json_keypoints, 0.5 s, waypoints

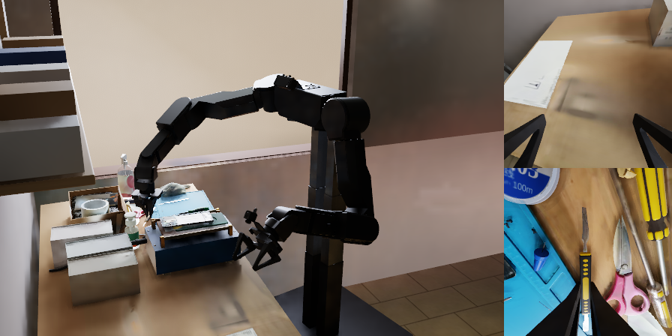R 614 -295 15, -1 0 -100, 77 -64 -1, 10. L 583 337 113, 85 11 -51, 3 -99 -17, 99. Base. Camera 1260 1418 853, -51 -79 -34, -84 54 0
{"right": {"points": [614.5, -295.4, 135.1, 602.0, -285.5, 15.2, 625.2, -304.6, 15.0]}, "left": {"points": [480.3, 323.7, 174.3, 584.3, 278.7, 103.0, 580.7, 395.8, 122.9]}, "base": [0.0, 0.0, 0.000]}

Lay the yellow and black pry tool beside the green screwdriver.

{"right": {"points": [590.9, -298.1, 173.0, 583.6, -292.5, 53.0, 595.9, -308.3, 53.1]}, "left": {"points": [480.4, 323.6, 174.4, 584.3, 278.5, 102.9, 580.8, 395.7, 122.7]}, "base": [0.0, 0.0, 0.001]}
